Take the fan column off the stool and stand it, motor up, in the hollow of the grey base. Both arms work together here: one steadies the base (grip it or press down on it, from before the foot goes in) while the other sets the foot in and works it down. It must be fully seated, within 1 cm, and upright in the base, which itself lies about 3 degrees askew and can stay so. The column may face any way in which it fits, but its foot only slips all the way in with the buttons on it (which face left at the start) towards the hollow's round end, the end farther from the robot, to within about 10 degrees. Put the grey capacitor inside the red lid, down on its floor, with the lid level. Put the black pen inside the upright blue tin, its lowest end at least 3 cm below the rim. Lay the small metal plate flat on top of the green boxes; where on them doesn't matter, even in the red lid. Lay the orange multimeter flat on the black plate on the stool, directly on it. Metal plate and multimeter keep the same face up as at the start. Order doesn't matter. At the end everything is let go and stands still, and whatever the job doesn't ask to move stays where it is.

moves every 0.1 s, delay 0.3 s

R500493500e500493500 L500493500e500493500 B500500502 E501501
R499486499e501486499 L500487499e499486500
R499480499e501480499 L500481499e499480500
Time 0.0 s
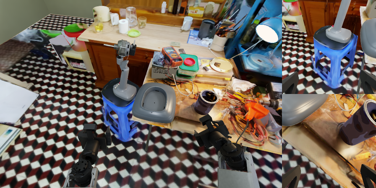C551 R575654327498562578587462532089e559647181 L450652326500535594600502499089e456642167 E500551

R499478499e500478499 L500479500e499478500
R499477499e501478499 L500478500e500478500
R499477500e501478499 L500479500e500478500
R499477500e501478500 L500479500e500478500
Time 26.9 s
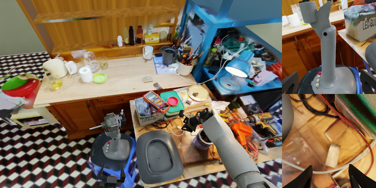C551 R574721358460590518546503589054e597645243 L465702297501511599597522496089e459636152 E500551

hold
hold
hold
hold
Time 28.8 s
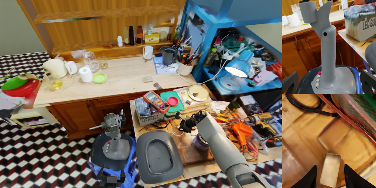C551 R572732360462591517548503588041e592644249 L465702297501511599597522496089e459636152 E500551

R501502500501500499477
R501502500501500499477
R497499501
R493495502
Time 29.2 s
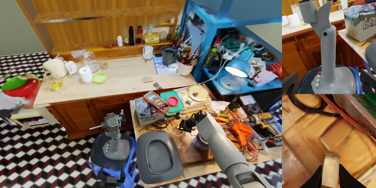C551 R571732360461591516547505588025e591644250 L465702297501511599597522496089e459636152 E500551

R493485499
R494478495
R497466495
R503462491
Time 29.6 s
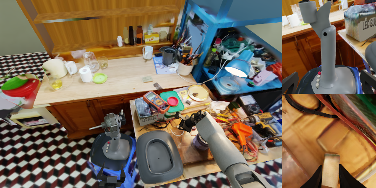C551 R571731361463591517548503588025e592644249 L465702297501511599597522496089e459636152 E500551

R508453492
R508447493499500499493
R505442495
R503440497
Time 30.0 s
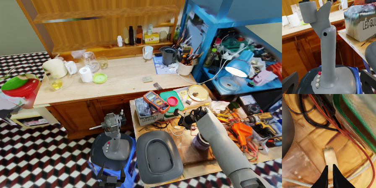C551 R568718360462591518547502588004e595645245 L465702297501511599597522496089e459636152 E500551

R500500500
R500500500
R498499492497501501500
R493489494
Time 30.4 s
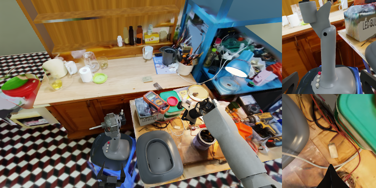C551 R569698359462591518547502588000e602644241 L465702297501511599597522496089e459636152 E500551

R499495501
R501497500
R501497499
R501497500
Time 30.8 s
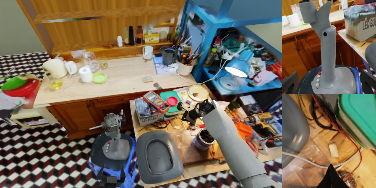C551 R568700357463591517547503588000e602644241 L465702297501511599597522496089e459636152 E500551

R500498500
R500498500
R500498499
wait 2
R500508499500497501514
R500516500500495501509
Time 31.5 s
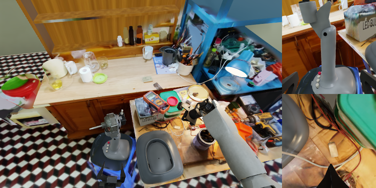C551 R568699358463591517547503588000e602644241 L465702297501511599597522496089e459636152 E500551

R500526500500494502520
R498530500500493503512
R496532500500492503521
R494531501501492503515
R495528502501492503519
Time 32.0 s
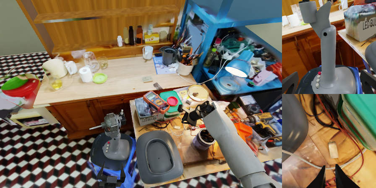C551 R570706358460590514540504591018e601644243 L465702297501511599597522496089e459636152 E500551

R496527502501493503513
R497519502501495502512
R497513502500496501506
R497505502
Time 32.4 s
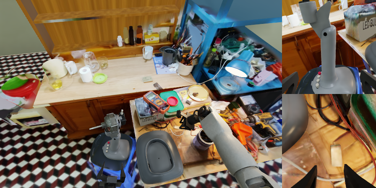C551 R569720357454588510529504596043e598643247 L465702297501511599597522496089e459636152 E500551

R497499503
R498498502
R498499501
R498499500
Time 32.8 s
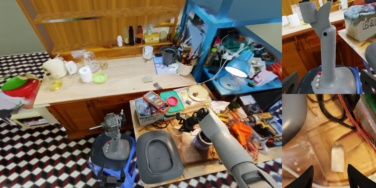C551 R569725357453588507525505597050e597642250 L465702297501511599597522496089e459636152 E500551

R498499500
hold
hold
hold
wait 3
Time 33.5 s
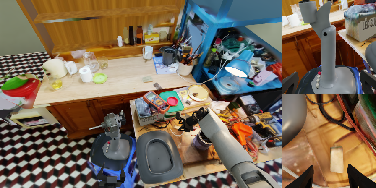C551 R568725357453588508524505597050e596642250 L465702297501511599597522496089e459636152 E500551

R498504503500500500494
R497509506500499500494
R495510508500498501490
R494508509501499501494
R497507507
R499508503
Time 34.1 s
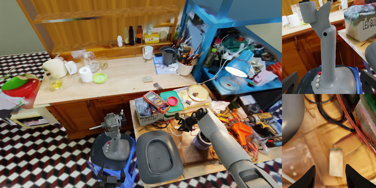C551 R567727358452587507524505597043e595642252 L465702297501511599597522496089e459636152 E500551

R500507500
R500505500
R500503501
R500502502
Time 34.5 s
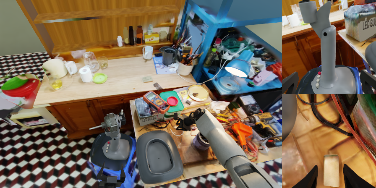C551 R566731360451587508523504597038e592641256 L465702297501511599597522496089e459636152 E500551

R500502502
R500503501
R500504501500500499462
R500503501501500499462
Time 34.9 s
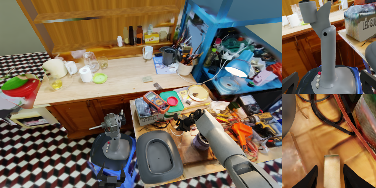C551 R566732360451587507523505597038e592640257 L465702297501511599597522496089e459636152 E500551

R502503505503501498478
R501503503502501499478
R501502502501501499478
R501496501
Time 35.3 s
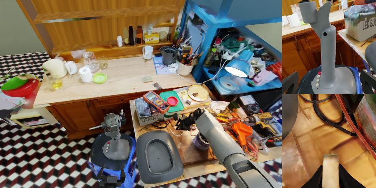C551 R566732360450587506521506598023e591640258 L465702297501511599597522496089e459636152 E500551

R501489501
R502479497
R504474491
R510466490
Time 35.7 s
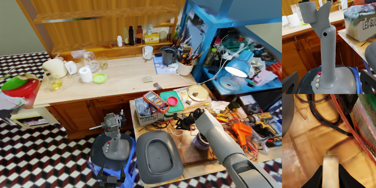C551 R565731362451587508523504597023e592640257 L465702297501511599597522496089e459636152 E500551

R511460491
R508450495
R505444498
R504441499
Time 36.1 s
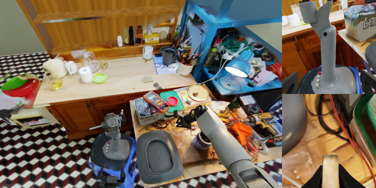C551 R564719359452587507522504597023e596642251 L465702297501511599597522496089e459636152 E500551

R505441499
R498452514501506500490
R491462530501512500490
R482481541500516500490
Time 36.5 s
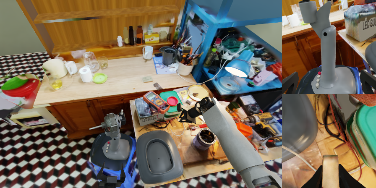C551 R565697358452587507522504597023e602642247 L465702297501511599597522496089e459636152 E500551

R473488550501518501490
R471492552500518501490
R472495549500518501490
R475494551500519501490
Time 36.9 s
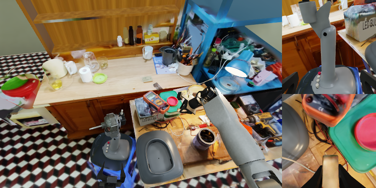C551 R563686370454588516540504592023e600640253 L465702297501511599597522496089e459636152 E500551

R474493550500518501490
R472493548500517501490e446481535
R471492547500517501490e445477535
R474503537500514501490e455477529
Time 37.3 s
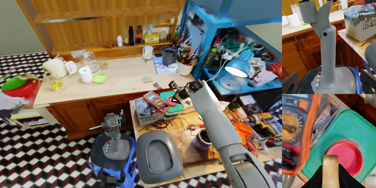C551 R554686389461588528563504577023e583637266 L465702297501511599597522496089e459636152 E500551

R476511526500509502490
R486514512499503502490
R495514503
R504509499
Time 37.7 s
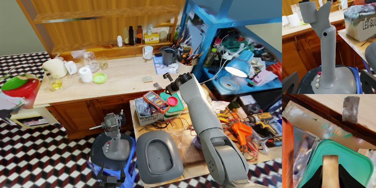C551 R546686406468587537579503562023e567630278 L465702297501511599597522496089e459636152 E500551

R504502500
R502499500
R502499500
R502499500
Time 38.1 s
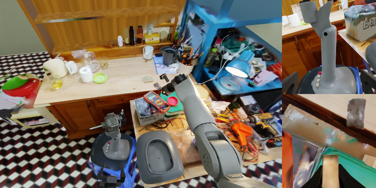C551 R543691408468588536579504561023e562626281 L465702297501511599597522496089e459636152 E500551

R502499500
R502499500
R502499500
R502499500
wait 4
R501505500
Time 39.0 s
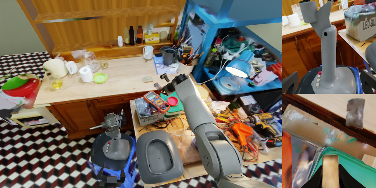C551 R543691408468588536579504561023e562626281 L465702297501511599597522496089e459636152 E500551

R502511501
R501514500
R499513499
R498506501
R498501503
R498500502
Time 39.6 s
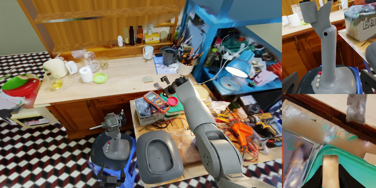C551 R545696407468588535579505560023e563626281 L465702297501511599597522496089e459636152 E500551

R497501501
R497501500500500500514
R497500500500500500510
R497500500500500499508
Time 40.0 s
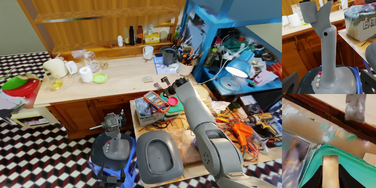C551 R546697408468588536580504560023e563625282 L465702297501511599597522496089e459636152 E500551

R496500499
R496500500
R497500500
hold
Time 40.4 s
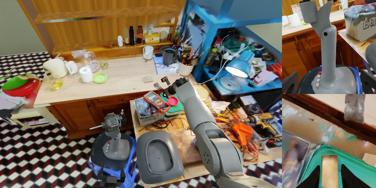C551 R546697408468588536580504560032e563625282 L465702297501511599597522496089e459636152 E500551

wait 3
R499490499
R499481500
R504468500
R511464499500499499500
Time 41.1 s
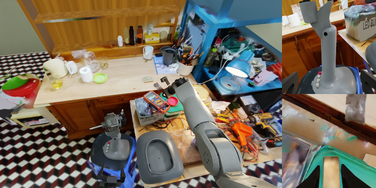C551 R545697408468588536580504560032e562625282 L465702297501511599597522496089e459636152 E500551

R533476493500495497500
R556491488498493495500
R571502484497493493500
R574504484497494492500
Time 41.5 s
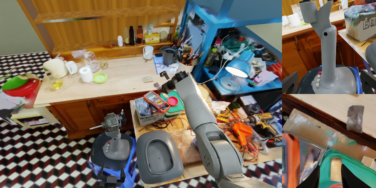C551 R542684408466587535578505563032e565627281 L465702296501511599597522496089e459636152 E500551

R568502484498493493506
R563499485498492494506
R560502486498492494505e532496495
R557504486498492494500e527495496
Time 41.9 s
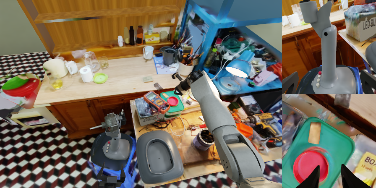C551 R566684402469591528571503570033e580628278 L465702297501511599597522496089e459636152 E500551

R537515491498496497500
R521526494
R508525497
R498516498
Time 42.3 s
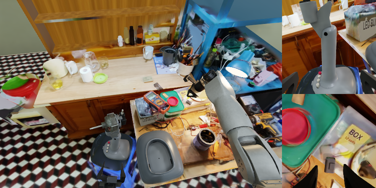C551 R585685397472593523562500578038e591628277 L465702297501511599597522496089e459636152 E500551

R497506500
hold
R502498501
R502497501
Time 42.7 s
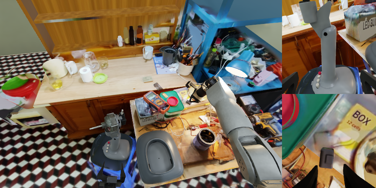C551 R590695394473594520562501578038e592627277 L465702297501511599597522496089e459636152 E500551

R502497501
R502498501
R501498501
R501498501
R501498500
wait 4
R499502499500502500500
R498504498500505500500
R498507498500508500500
R495510496499508500500
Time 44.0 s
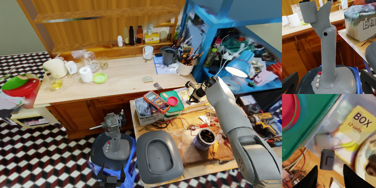C551 R589695395473594521562500578038e591628277 L465702297501511599597522496089e459636152 E500551

R492514494499505500500
R492515496499504500500
R495514498
R497512499
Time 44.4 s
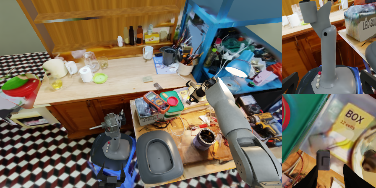C551 R590696396476594524569499572038e590629276 L465702297501511599597522496089e459636152 E500551

R498508500
R498505500
R498501501501500501463
R498498502501500501463
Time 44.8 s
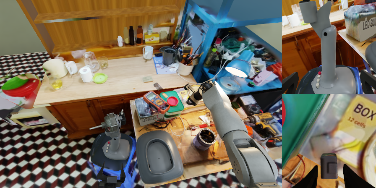C551 R588702394477594524572500570038e588630275 L465702297501511599597522496089e459636152 E500551

R499498501500500500477
R499499500500500500477
R499499501500499500477
R497490500
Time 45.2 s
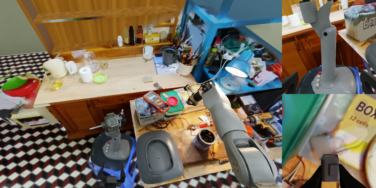C551 R588703394476594524572500570025e587630275 L465702297501511599597522496089e459636152 E500551

R496481500
R496472500
R497471499500498500490
R495466498500496499490
R490464496500494498490
R471476494500494499490
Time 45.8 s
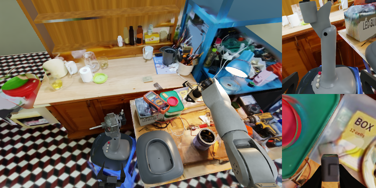C551 R584694396474593525571501571025e588630275 L465702297501511599597522496089e459636152 E500551

R456489494501494499490e480507496
R449499492500493500490e473508496
R440504489499493502490
R455510491499495501490
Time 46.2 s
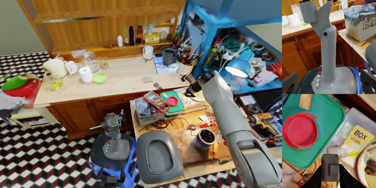C551 R578681395474594524566499575025e589630274 L465702297501511599597522496089e459636152 E500551

R473514495499497500490
R488516498
R500516499
R502509499
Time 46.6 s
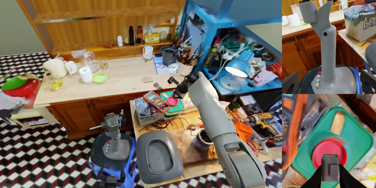C551 R557683392471593521559500581025e580633273 L465702297501511599597522496089e459636152 E500551

R502503499e494501498
Re495501498
R498500499
R497501498
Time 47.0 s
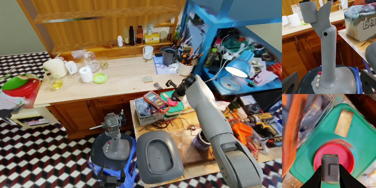C551 R557689392472594520559500581025e578633273 L465702297501511599597522496089e459636152 E500551

R498501498
hold
hold
hold
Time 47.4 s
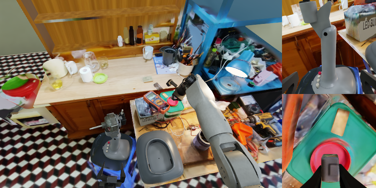C551 R558688392473594520559499581025e577633273 L465702297501511599597522496089e459636152 E500551

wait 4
R501505501
R502511502
R501513502
R501511502
R500507502
R500504502
